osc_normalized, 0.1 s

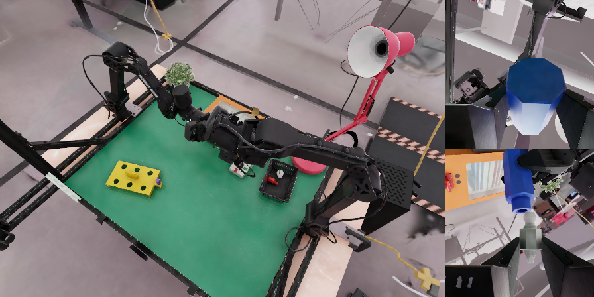R 18 -117 347, 62 59 -51, -31 79 53, 19. L 31 -64 247, -17 -98 14, 93 -20 -31, 38. Camera -389 -344 914, 46 31 -83, 55 -83 0

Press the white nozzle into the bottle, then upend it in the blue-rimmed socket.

[0.061, 0.013, 0.033, -0.025, -0.076, 0.044, 1.00, 0.000, 0.000, 0.000, 0.000, 0.000, 0.000, 1.00]
